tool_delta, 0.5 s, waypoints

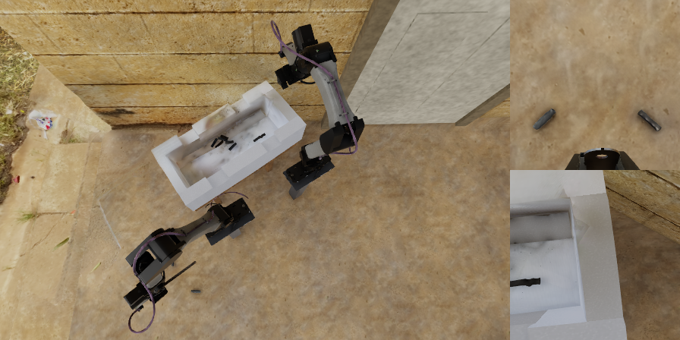R 131 836 654, -22 89 39, 87 -1 50, 87. L -422 1231 -115, -28 93 -26, -69 -1 72, 11. Camera 1585, 0 95 32, 100 0 0

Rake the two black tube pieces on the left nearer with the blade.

R500500500500500500501 L495511482500494502489
